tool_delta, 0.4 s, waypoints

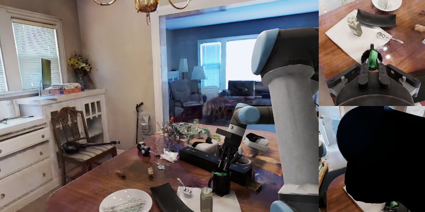R 288 470 926, -38 90 -20, -50 -1 87, 25. Camera 595, -1 18 98, 100 3 0

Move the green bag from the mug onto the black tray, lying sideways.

R501498535500500500501
